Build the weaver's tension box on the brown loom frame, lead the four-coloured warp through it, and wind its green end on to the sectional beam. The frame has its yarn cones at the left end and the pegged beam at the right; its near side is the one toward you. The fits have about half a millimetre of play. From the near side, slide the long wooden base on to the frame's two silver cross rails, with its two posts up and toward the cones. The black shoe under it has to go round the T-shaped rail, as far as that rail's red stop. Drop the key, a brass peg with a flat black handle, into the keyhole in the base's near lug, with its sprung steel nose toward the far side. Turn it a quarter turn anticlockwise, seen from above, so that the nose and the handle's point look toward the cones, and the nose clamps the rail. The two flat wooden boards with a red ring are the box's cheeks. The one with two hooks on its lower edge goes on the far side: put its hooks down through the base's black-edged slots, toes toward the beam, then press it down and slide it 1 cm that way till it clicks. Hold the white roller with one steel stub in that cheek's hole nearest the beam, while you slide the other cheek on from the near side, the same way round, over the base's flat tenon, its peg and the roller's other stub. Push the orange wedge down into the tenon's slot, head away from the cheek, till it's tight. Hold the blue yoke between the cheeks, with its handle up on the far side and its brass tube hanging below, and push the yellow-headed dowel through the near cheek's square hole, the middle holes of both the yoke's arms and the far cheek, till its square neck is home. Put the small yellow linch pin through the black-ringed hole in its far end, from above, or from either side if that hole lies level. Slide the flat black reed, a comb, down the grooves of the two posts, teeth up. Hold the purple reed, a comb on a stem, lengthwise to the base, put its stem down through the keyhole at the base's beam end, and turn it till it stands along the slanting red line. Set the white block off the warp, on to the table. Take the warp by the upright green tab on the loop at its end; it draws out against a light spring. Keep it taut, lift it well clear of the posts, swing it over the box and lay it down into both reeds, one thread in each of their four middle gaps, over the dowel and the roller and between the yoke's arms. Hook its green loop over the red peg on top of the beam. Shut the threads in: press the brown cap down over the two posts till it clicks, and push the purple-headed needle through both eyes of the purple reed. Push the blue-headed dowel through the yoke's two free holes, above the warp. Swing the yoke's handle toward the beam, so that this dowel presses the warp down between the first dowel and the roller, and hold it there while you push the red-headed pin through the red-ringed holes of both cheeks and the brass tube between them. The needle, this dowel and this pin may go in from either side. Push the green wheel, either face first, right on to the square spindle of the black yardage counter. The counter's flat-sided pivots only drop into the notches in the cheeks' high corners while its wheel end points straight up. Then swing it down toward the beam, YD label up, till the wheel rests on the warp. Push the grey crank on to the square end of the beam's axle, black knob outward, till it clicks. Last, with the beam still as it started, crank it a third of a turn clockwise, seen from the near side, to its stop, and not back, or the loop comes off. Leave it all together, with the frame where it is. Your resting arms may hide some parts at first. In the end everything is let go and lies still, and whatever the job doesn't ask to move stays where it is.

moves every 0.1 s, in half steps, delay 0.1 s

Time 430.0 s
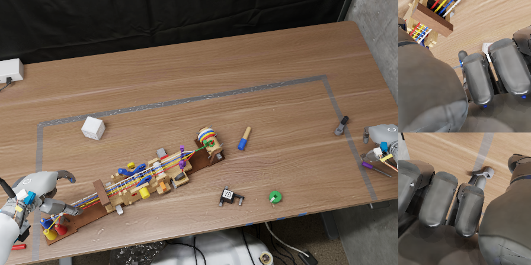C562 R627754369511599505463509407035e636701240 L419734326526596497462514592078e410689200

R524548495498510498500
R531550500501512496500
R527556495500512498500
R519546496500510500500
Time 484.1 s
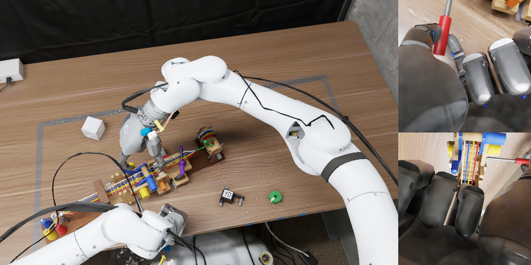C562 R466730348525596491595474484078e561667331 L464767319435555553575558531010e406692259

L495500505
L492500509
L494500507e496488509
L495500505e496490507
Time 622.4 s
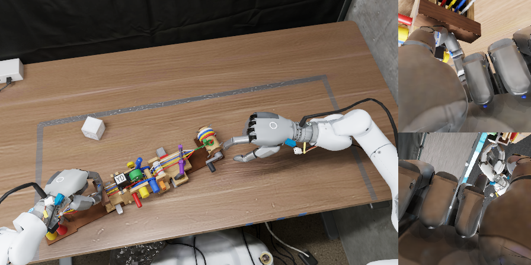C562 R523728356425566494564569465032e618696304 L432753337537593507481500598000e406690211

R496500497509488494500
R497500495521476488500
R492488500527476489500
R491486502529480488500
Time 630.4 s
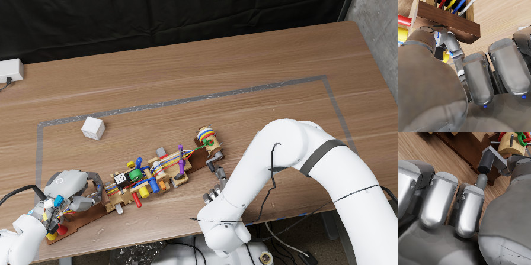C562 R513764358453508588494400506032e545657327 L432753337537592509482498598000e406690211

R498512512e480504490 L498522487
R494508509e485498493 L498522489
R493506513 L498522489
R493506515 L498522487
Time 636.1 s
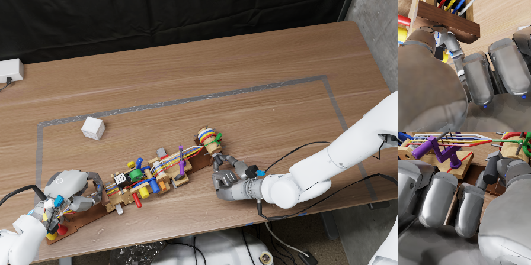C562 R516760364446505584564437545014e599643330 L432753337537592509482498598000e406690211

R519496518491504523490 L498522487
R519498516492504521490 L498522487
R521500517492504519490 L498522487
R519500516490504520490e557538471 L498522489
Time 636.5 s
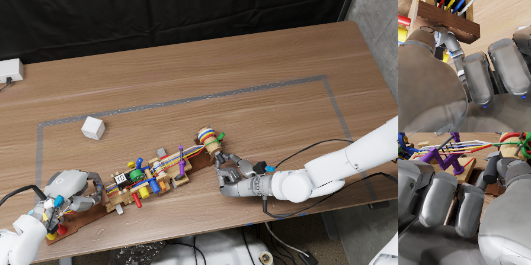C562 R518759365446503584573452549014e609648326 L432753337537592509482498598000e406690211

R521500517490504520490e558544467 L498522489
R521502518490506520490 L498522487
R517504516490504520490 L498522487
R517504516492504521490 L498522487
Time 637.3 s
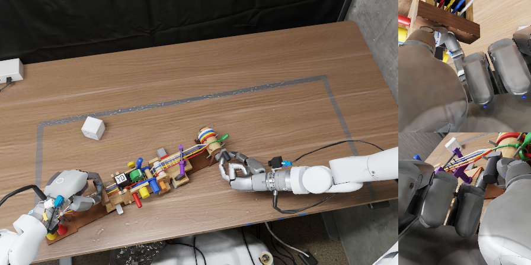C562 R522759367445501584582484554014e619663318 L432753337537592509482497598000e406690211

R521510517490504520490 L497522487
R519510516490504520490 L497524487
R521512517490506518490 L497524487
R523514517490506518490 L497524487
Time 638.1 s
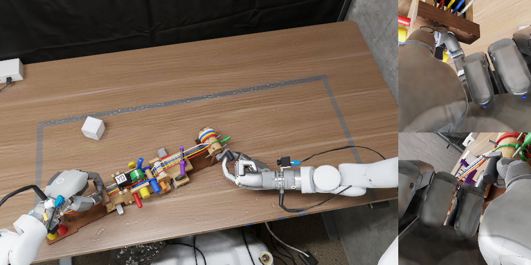C562 R524760368445499583583508555014e617676317 L433753337537592509482497598000e406690211

R510506512500506498490 L497526487
R512506513 L497526487
R510506512 L497524487
R510506512 L497524487
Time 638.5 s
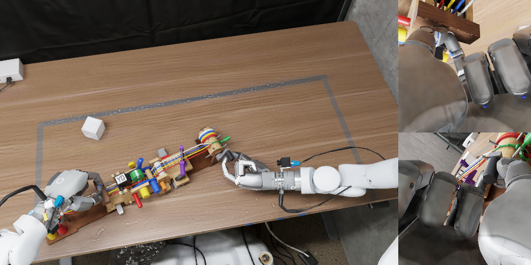C562 R524760368445498584583508555014e617676317 L433753337537592509482497598000e406690211

R512506513 L497524487
R511508515500504502490 L497522487
R511512517497504505490 L497522487
R513514515494504509490 L496522489
R515514515494504509490 L496522489
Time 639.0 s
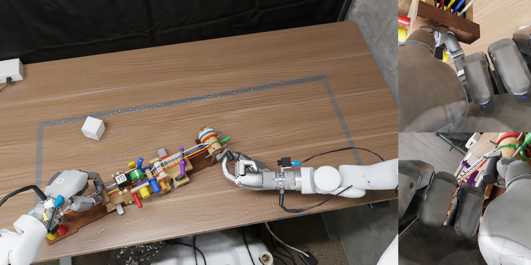C562 R524760368445498583582514555014e616679316 L433753337537592509482497598000e406690211

R515514515497506504490 L497522487
R515514515500506498490 L497522487
R515514515501506496490 L496522489
R515514517501506496490 L496522489
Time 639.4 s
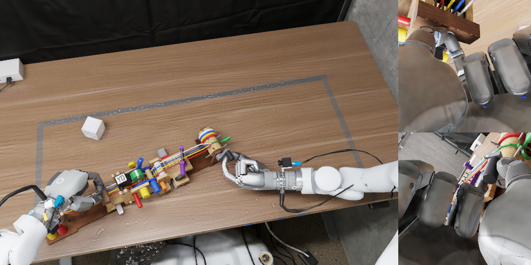C562 R524760368445497583582517555014e614682316 L433753337537592509482497598000e406690211

R515514517499506496490 L497522487
R515514515499506496490e509502494 L497522487
R515514515501506494490e509502494 L496522489
R515514517501506494490 L496522489
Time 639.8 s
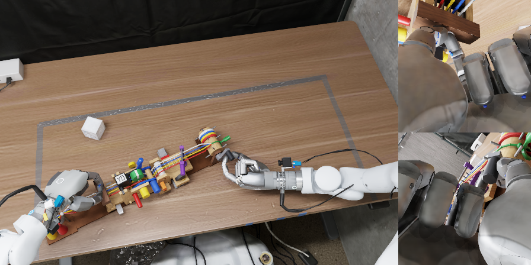C562 R524760368444496583581517555014e615682316 L433753337537592509482497598000e406690211

R515514517499506496490 L497522487
R515514515499506496490 L497522487
R515514515499506496490 L496522489
R515514515499506496490 L496522489
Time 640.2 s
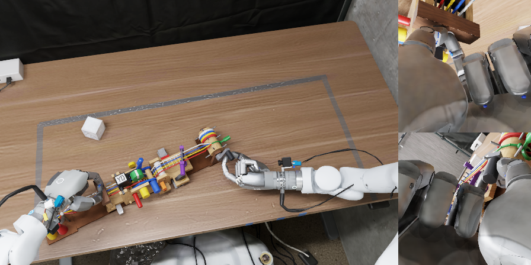C562 R524760368444497583581517555014e615682315 L433753337537592509482497598000e406690211

R508508510500504498514 L497522487
R504502503500502500511 L497522487
R505500503500502500520 L497522487
R504496503500502500513 L497522487
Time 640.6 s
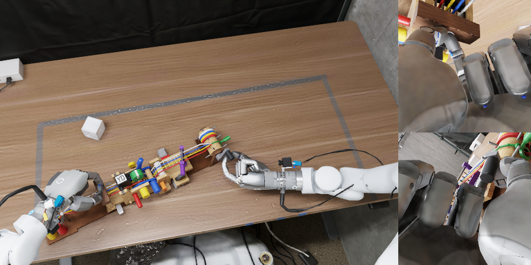C562 R525761368445497583582517555025e616682315 L433753337537592509482497598000e406690211

R502494502500502500506e515500489 L497522487
R500494502e517500487 L497522487
R499494504 L497522487
R499496504 L497522487
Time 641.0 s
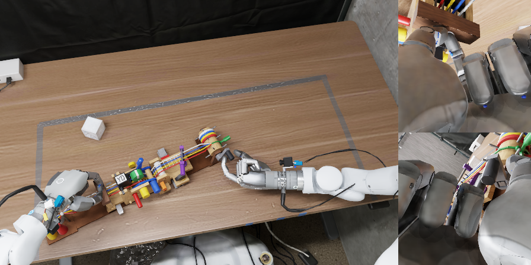C562 R525760368445497584582517554031e617682314 L433753337537592509482497598000e406690211

R500500502 L497522487
L497522487
L497522487
L497522487
L497522487
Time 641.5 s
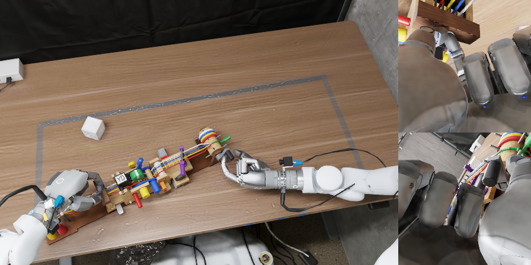C562 R525759368445497584582517554031e618681313 L433753337537592509482497598000e406690210

L497522487
L497522487
R504478499 L498494491
R509454498 L498466498
R522440500 L495444505512500502540
R533442500 L489428514530502504540
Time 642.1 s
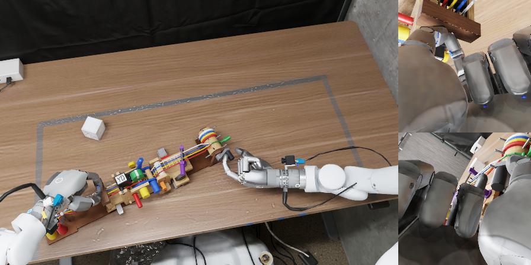C562 R527753368446497584582517554031e622676312 L432748337536593510482496598014e406690209

R541450500 L475440511534502503540
R543452499 L463448511536502503524
R545452499e543470460 L448452514536502503512
R547452501e541472457 L444454515536502503500
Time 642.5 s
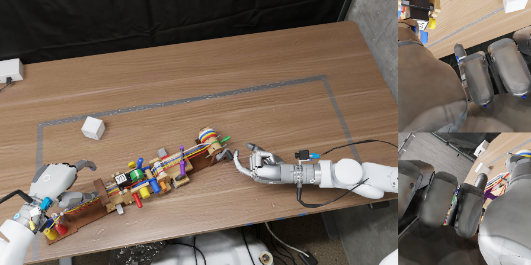C562 R535744367445498583582517555031e630669307 L427737339534588533486471594057e408692207

R546450503 L441452519536502503500
R544450503 L445452517536502503500
R526470501 L467472514520500502500
R509488504 L487492505506498499500
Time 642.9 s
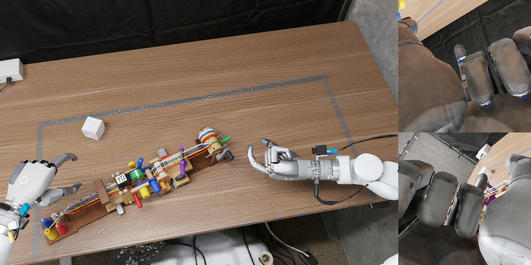C562 R543736367446497584582517554031e635665300 L417728342533580551488450586057e409694209

hold
hold
hold
hold
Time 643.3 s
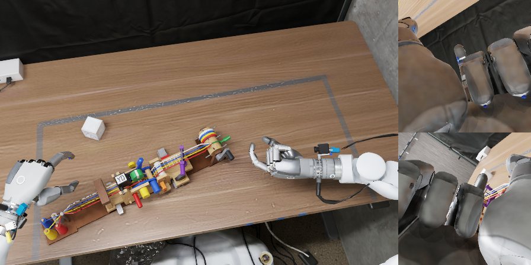C562 R543736367446497584582517554031e636664299 L417728343533579551488450586057e409695209

hold
hold
hold
hold
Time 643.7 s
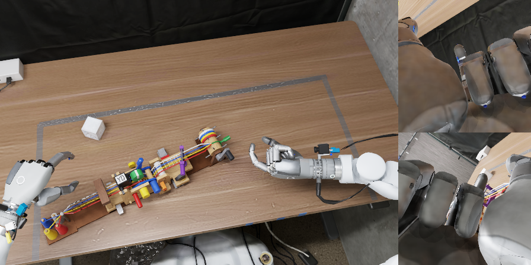C562 R543736367446497584582517554031e636664299 L417728342533579551488450586057e409695209

hold
hold
hold
hold
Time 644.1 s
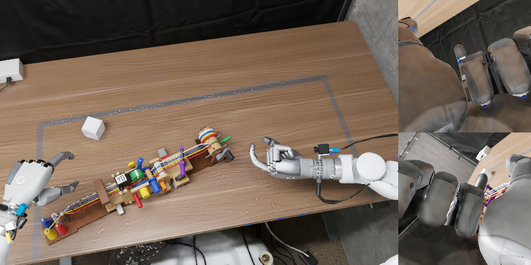C562 R543736367446497584582517554031e636664299 L417728342533579551488450586057e409695209

hold
hold
hold
hold
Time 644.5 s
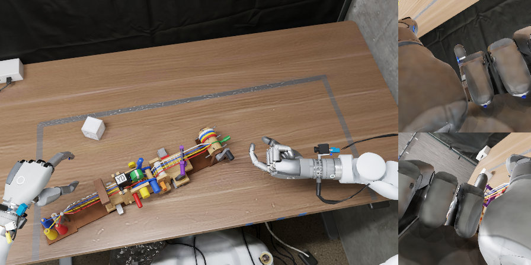C562 R543736367446497584582517554031e636664299 L417728342533579551488450586057e409695209

done
